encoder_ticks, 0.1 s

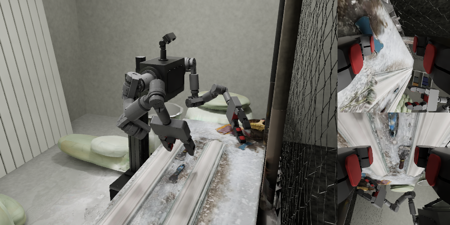R joints 161 -37 67 66 99 -125 -71, 414 -463 121, -2 62 -78, -100 -3 0, 106. L joints -98 -95 123 -114 -23 59 -70, 660 -12 73, 54 -75 -38, 19 -33 93, 106. Torso joints 533. Base. Head 8 52. Camera 979 -1777 853, -41 84 -34, 90 44 0
3880,1630,2811,2794,3175,628,1239,106,936,963,3444,753,1786,2724,1256,106,533,0,0,2048,2138,2639

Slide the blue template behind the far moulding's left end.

3880,1630,2811,2794,3175,628,1239,106,945,961,3443,742,1801,2726,1248,106,533,0,0,2048,2138,2638
